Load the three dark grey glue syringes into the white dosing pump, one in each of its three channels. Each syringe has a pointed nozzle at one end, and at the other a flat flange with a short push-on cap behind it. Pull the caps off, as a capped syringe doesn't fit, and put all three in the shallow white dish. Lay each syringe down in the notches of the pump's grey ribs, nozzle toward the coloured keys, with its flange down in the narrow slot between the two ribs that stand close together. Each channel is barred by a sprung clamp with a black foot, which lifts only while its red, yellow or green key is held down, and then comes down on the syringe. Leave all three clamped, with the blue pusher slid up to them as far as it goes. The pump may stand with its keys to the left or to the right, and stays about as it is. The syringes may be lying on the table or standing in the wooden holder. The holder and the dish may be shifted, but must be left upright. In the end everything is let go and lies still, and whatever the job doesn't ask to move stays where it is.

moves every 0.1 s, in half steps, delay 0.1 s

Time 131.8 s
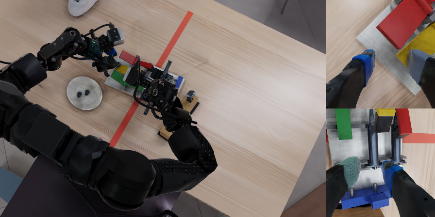C574 R488821361478588542550473582026e515762291 L459833387553585506536484408033e397771345

R589406581497552541500 L499442504e475484511
R580422574497554543500 L506436501504502499500e477484513
R563432564498552547500e511466541 L512430500506504499500
R554452541494552547500e512470527 L555424477510514487500
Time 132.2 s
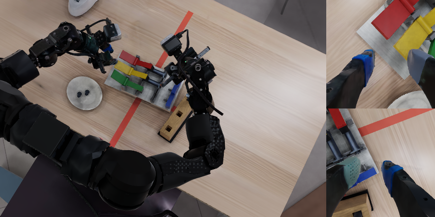C574 R504806373468582547582499558026e518757295 L458824385551586505536484408033e393769346

R556462529494552543500 L575430458514522482500
R551468524494552545500 L589438442512528480500
R547472524494552547500 L596444435512530480500
R546472524494552547500 L597444437514528480500
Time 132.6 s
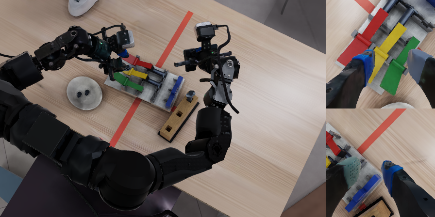C574 R514799379461573556592532523026e519754299 L472812375560580501519487403033e395770346

R543470523494552547500 L594444435511528478500
R543470523496550545500 L596446435511528478500
R541470523496548545500 L597450437512528480500
R529476518496536533500e484506520 L600476447508522483500
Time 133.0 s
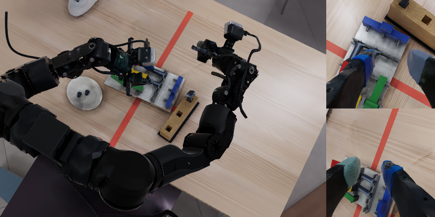C574 R523795383461564566578561487026e518753302 L491803362568573494499493400033e405772345

R518480516499522520500e482508518 L598508463506516487500
R500484514504510514500 L566526481503508496500
R495496505501502506500 L542524495
R499494504 L519512508
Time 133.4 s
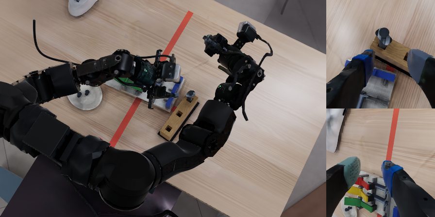C574 R527791385463560571568570476026e516753305 L508805354572568489488497401033e417773344

R499496504 L511498505
R499494504 L507490507
R497494504 L507490505
R498494502 L507490505
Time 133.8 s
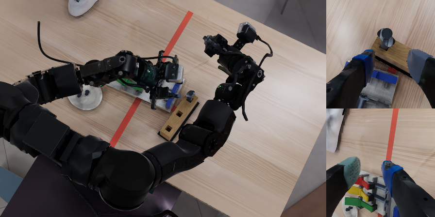C574 R527792385463560571567570475026e516753305 L508807354572569490489497401033e419773344

R500496502 L507490505
L504494503
L502496502
hold
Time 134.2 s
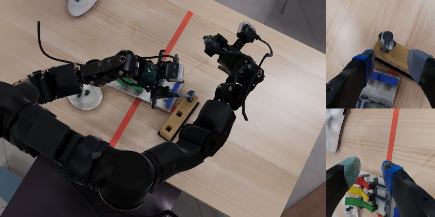C574 R527792385463560571567570475026e516753305 L509806354572568490488497401033e419773344

hold
L510508501
L518520500
L528534496
L531542494
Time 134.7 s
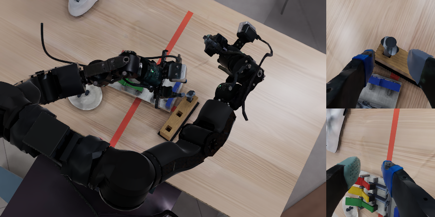C574 R527792385463560571567570476026e516753305 L512808355573567490489498401033e421772344

L526534495e529486508
L516524498e520486514
L506512503
L502506500
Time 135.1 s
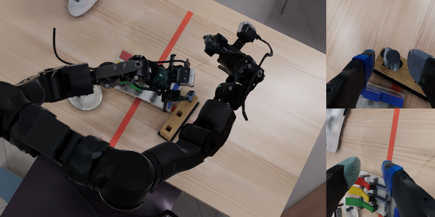C574 R527792385463560571567570476026e516753305 L517813354573568490488498401033e426770345

hold
hold
hold
hold
R500500500500500500521 L500500498500502500467
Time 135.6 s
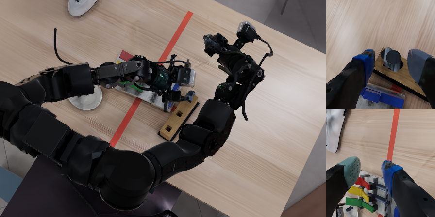C574 R527792385463560571567570476026e516753305 L517814354573568490488498401033e427770345

R500500500500500500521 L498502498500502500467
R498500500500500500511 L498502498500500500481
L498502498500500500488
L498492498500500500488
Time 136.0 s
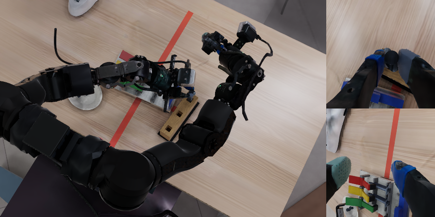C574 R527791385463560571567570476046e516753305 L517814354573568490488498401013e426770345

L498482498500500500488
L498454500
Re488510504 L498430502e491484527
Re489512506 L493396507507500491490e480482535
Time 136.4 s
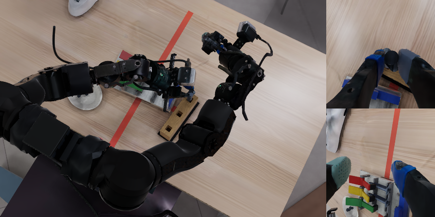C574 R528791386463560571567570476046e516753305 L517808353572568489488497401013e425770346

R494500501 L484380516518500486490
R498508496 L465416525534496469490
R503506496 L450454537550492453490
R491494491499502504500 L431498531551490455490
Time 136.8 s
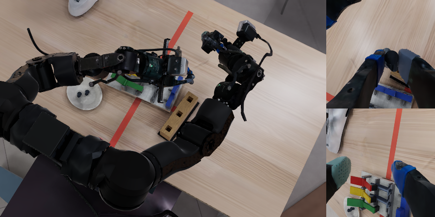C574 R527791386463559572567571476046e515755305 L513787359584554504493519402013e417768351

R474486485497504508500 L432506521549492457490
R444474469496504519500 L435500525549494455490
R421466454493506527500 L433504529549492457490
R410462445494508529500e460562443 L432508533551490457490
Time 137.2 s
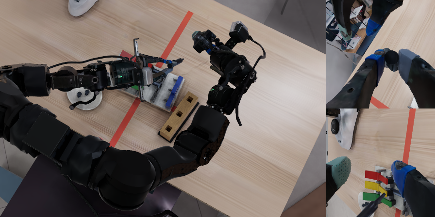C574 R520787384459557571560575474046e513759302 L503784365595521523510550414013e399770347

R406462442494508529500e453556450 L432512533551490457490
R402470458494508529500 L432514535547488462490
R399480471494504529500 L434512539547488462490e515526460
R420500502496504519500 L455508528535490473490e525526460
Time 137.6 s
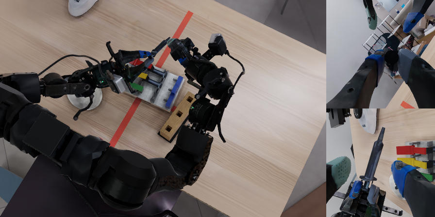C574 R500777374451551571540585466046e505769292 L488780372592472528539572443013e393772341

R439520526499504510500 L467516526518490486490
R455530538 L483508512509496493490
R465532541 L493506507
R482524533 Le505508479
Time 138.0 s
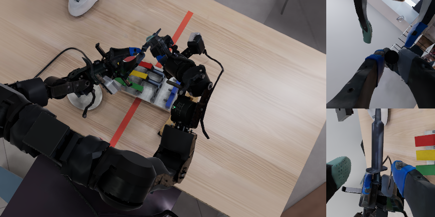C574 R487781379448548570533588465046e498773293 L482782375587460527548574454013e397775336

R489512526 Le507510475
R502502516
R505498507
R511496505
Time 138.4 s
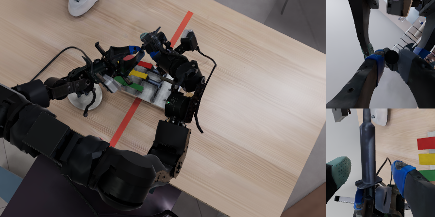C574 R484784382447548570532588464046e496773296 L482781376587459527549574455013e397776334

R511498505
R511498505
R511498505
R506496503
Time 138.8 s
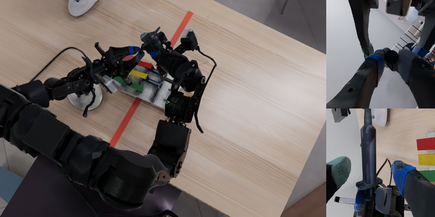C574 R484784382447548570533588465046e496773296 L482781376587459527549574455013e397777334

R506498501
hold
hold
hold
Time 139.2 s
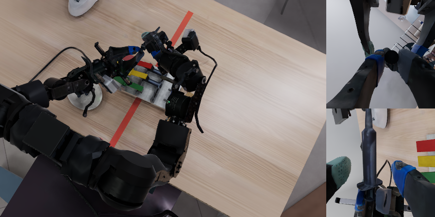C574 R485784382448548571533588465046e496773296 L482781376587459527549574455013e397777334

hold
R500498500500500500460
R502498500500500500460
R502498500500500500469
R502498500500500500487 Le505504491
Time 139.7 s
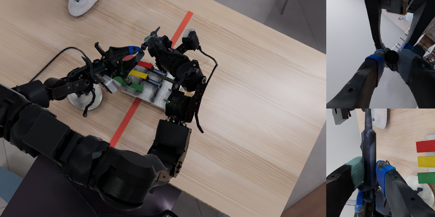C574 R485783383448548571533588465013e496773296 L482781376587459527549574455013e397777333

R502498502500500500488 L498500496e502506486
R503500506500500500488 L495500493
R507502511 L490500483
R514502516 L483500474
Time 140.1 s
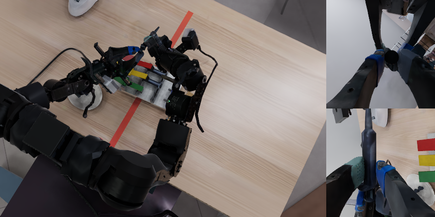C574 R485783382447548570532588465013e496773296 L481781376587459528550574455013e397777332

R523504521503498492490 L479498460
R538508527508498483490 L477496449502506500490e474502455
R546516510513486462490 L462512453481502512490e448490440
R513526474512460456490 L442528489455486524490
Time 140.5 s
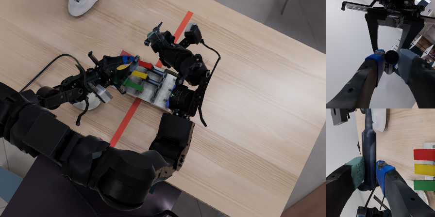C574 R487785386447549569541586470013e498771299 L477782369588462529548574452013e391776326

R507534463512454452490 L435538494448484533490
R511536460512456452490 L437540496444484534490
R509534461512456450490 L439538498444486534490
R509534462512456450490 L439538498446486533490
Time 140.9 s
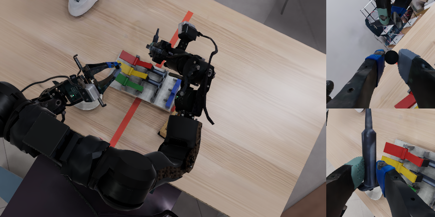C574 R487791379445560558572569497013e504769297 L464792369588498548540559430013e377769318

R507532463514454452490 L439538498446486535490
R507532461514454452490 L439538498444486535490
R507534461514454450490 L439536500446486533490
R505536461514454452490e528488470 L439536500448486533490
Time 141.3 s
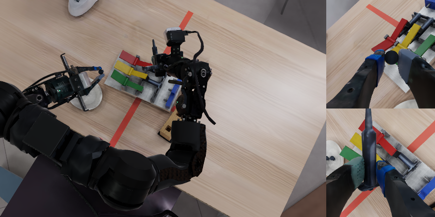C574 R489797371452573548587538530013e508767294 L451803368577540549537534414013e367760317

R503538457512456452490e528486468 L439538500446486535490
R508538455510456450490 L440538502446488535490e496492519
R506536457512454452490 L440540506448488535490e505504524
R504536455512454454490 L439540514450484535490
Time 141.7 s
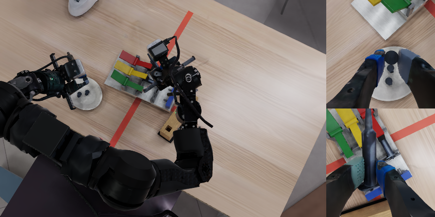C574 R490803365463582544582507556013e512765289 L440813365561573533540507409013e364756320

R502540453510454454490e528478468 L454562516461488529490
R500542454510454452490e531472472 L472580520474492519490
R507560459507462459490 L491586507485496510490
R507570475506472471490 L501578506495498505490
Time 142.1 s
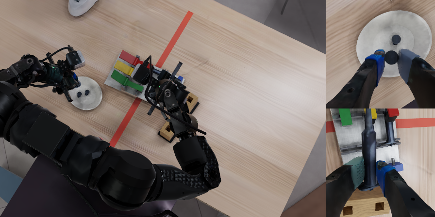C574 R491813356480588543552472581013e516762283 L430827366543590511548488413013e369761326

R501566480500488486490 L505554505
R495554480496498499490e505496505 L503534506
R495526491e507492507 L501516508
R501508496 L501506504
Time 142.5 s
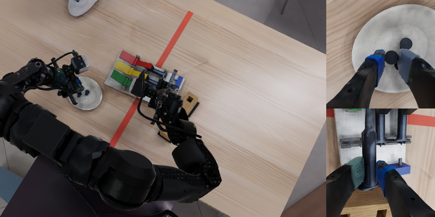C574 R492823353484589544542466584013e517762282 L431837366541591510549487414013e374766326

R506500503 L501500506
R504502499 L503500506
L501500504
hold
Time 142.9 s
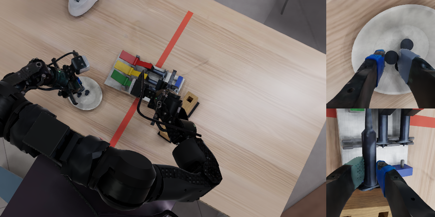C574 R492823353484589543542466584013e517761283 L431837366541591510549487414013e374766326

hold
hold
L500500502502500500522
L500500502502500500522
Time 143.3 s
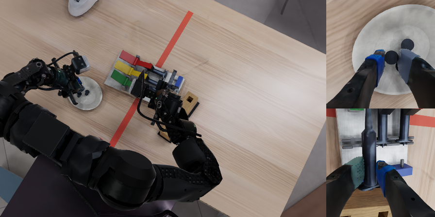C574 R492823353484589544542466584013e517761283 L431837366541591510549487414015e374766326

L500500500500500500516
hold
hold
hold
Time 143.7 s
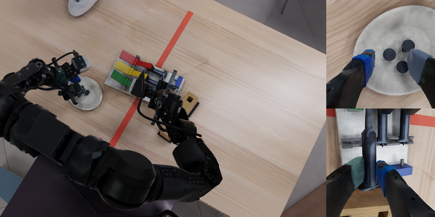C574 R492823353484589544542466584013e517761283 L431837366541590510549488414033e374766326

hold
L500484500
L500470500
L511436509502502498500
L519416510501504496500
Re509488509 L556420527506512487500
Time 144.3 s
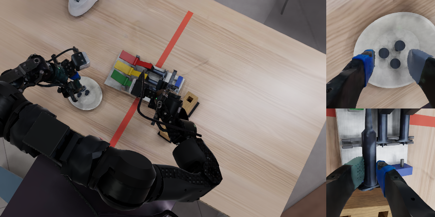C574 R492823353484589544542466584013e517761283 L432831366542590509548486414033e373765327

Re511486509 L582438538508518483500
R504498501 L598466544506514483500
R502498502 L594494540503510490500
L568508527499506496500
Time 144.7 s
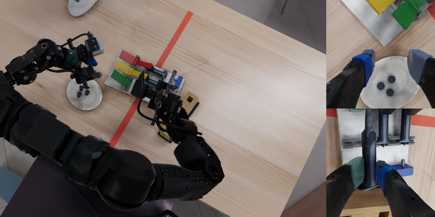C574 R492823353484589543542466584013e519760283 L449819374552585508538485409033e380768334

L543510521
L513526510
L501538504
L486562504
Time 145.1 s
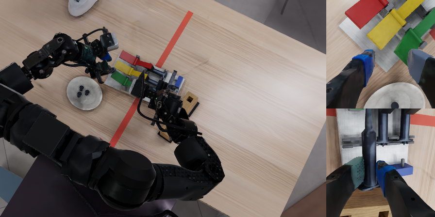C574 R492823353484589543542466584013e519760283 L457822378553584507537485408033e388772338

L484578502
L486572498
L491556495
R488512504500498500490 L498528496
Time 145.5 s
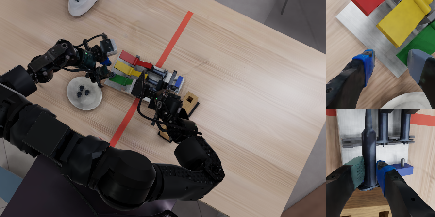C574 R492824353484589543542466584013e518760284 L455835379554584507537485408033e390773337

R479526507 L496512497
R463538513498498498490 L498504498
R446542517 L498504498
R449532515 L498504498
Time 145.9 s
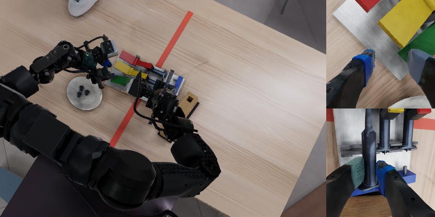C574 R489828356486589544542465584013e516762286 L455837379554584507537484408033e392773337

R461522507 L498502496
R480512503
R490508497e487510496
R495506495e491508493
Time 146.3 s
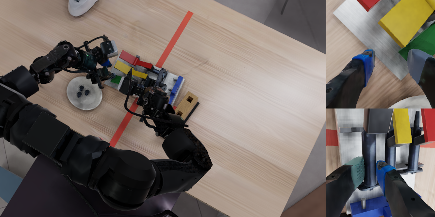C574 R484831358485589544541466584013e513764290 L455837379553584507537485408033e392773337

R495506493
R495506495
R498504496
R498504496
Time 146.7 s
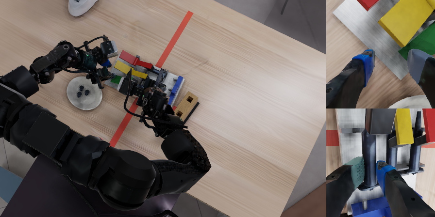C574 R484831358485589544541466584013e512765289 L455837379553584507537485408033e392773337

hold
hold
hold
hold
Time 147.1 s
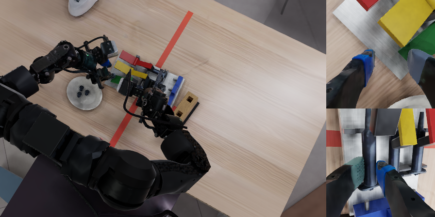C574 R483832357485589543541466584013e511766289 L455837378553584507537485408033e392773337

R500504498500498500490
R501508496
R499512496
R499518496
R498520496
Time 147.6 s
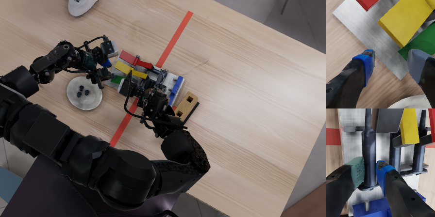C574 R484833357485589543541466585013e511766289 L455837378553584507537485408033e392773337

R499518496
R500510498
R501506496
R501504496
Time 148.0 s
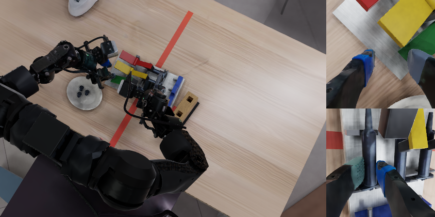C574 R483835357484589543541466585013e510766290 L455837378553584507537485408033e392773337

R501504496
R501504496
R501504496
R501504496
R501504496
hold
R500502498500500500514
R500502498500500500513
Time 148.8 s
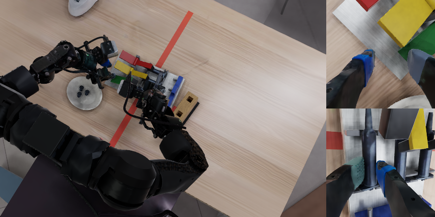C574 R483835357484589544541466585013e510766290 L455837378553584507537485408033e392773337

R500502498500500500510
hold
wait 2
R498486496
R495472491
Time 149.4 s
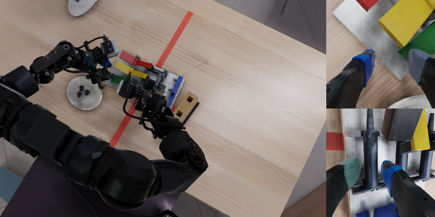C574 R483836357485589544541466585025e511766289 L455837378553584507537485408033e392773337

R518440496 L500494500
R541414507 L500486500
R588426527 L498468502
R621446543506500497500 L496456502
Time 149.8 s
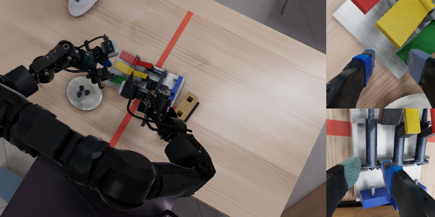C574 R484828353483590540540469586025e514764286 L455836378553585507536485408033e391773338

R628474540505504495500 L497442504
R618486539506504497500 L496436502
R574506523e513476521 L483428510
R540516515504504498500e504488518 L478418515
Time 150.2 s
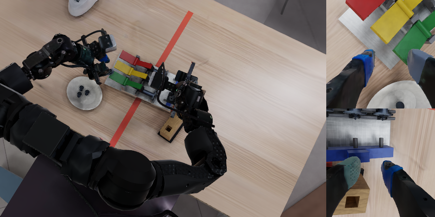C574 R505824358482589541540468586025e520757288 L455825378553585506536484408033e388772338

R507520511 L471434522
R492516517 L471456522
R484514516 L479480513
R478506517 L491492507
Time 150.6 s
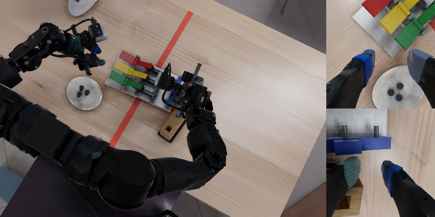C574 R509829360484589542541467585025e519757291 L449812381553585507536484408033e383768340

R474500517
R468496518
R470494518504498503500
R474492516505498505500
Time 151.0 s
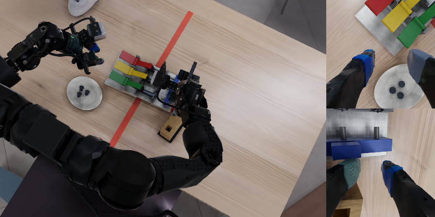C574 R507831361487590541540467585025e518758293 L449812381553585507536485408033e382767340

R481492512
R487492510
R487492510
R487492510
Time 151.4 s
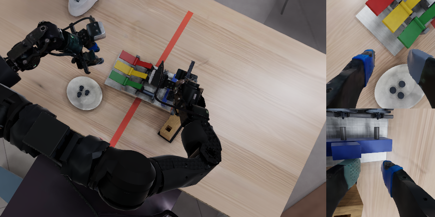C574 R506831362487590542540466585025e517759293 L449812381553584507536485408033e382767340

R487492510
R491494507
R495494507
R497496504
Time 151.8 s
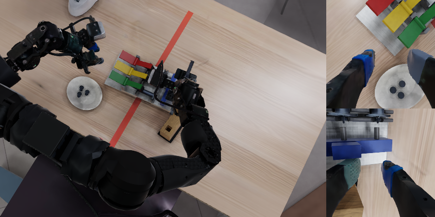C574 R505831362486590542540467585025e517759293 L449812381553584507536485408033e382767340

R497496504
R499496504
hold
hold
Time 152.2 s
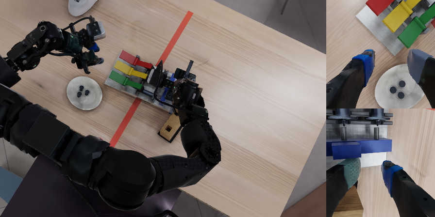C574 R505830363485589542540467585025e517759293 L449812381553584507536485408033e382767340

hold
R496500502
R492500503
R494500503
R494500503
R494498503
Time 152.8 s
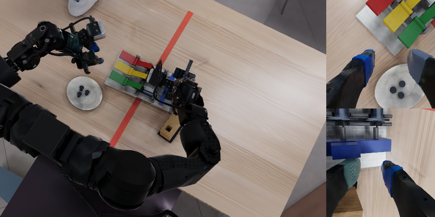C574 R504830363485589542540466585025e517759294 L449812381553584507536485408033e382767340

R496498502
R496498502
R496498502
R496498502
R496500502
R496500502
R496500501
hold
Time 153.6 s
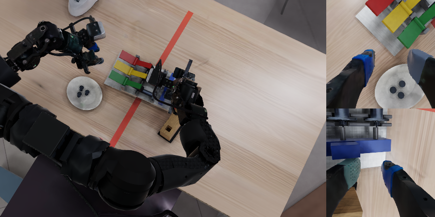C574 R504830363485589542540466585025e517759294 L449812381553584507536485408033e382767340

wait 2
R508494497
R517490492
R510460481
R502432471
